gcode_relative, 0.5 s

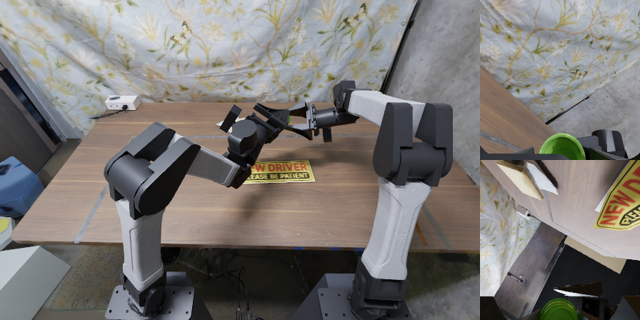R 444 -95 208, 21 91 -37, -87 0 -49, 42. L 441 -84 213, 91 -38 15, -31 -40 86, 67. Camera -124 24 623, 69 2 -72, 2 -100 -2

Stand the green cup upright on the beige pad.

T1 G91 G1 X-0.9 Y-0.1 Z-1.1 A0.4 B0.4 C-0.1 S36.4
T2 G91 G1 X-0.2 Y-0.3 Z-0.1 A0.0 B0.0 C0.0 S66.4
